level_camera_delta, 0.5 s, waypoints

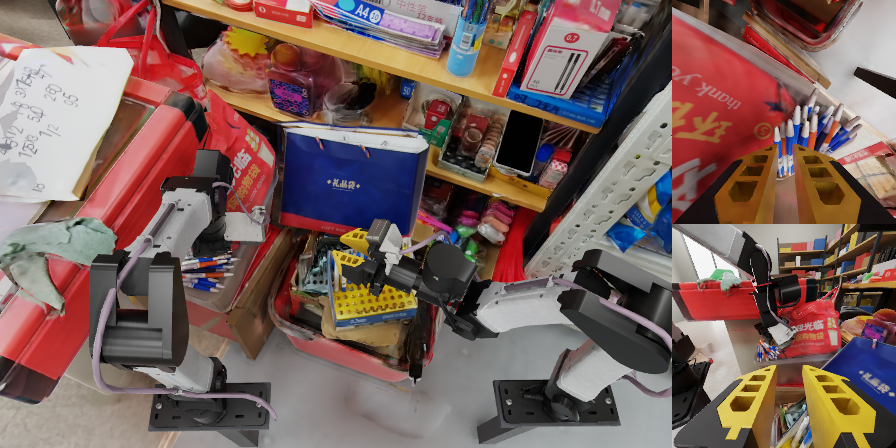R 12 767 381, -90 2 43, 43 0 90, 25. L -242 879 450, -17 97 17, 15 20 -97, 13. Camera 959, 0 87 49, 100 0 0

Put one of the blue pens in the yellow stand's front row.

R500500500500500500499 L503505497499497498499
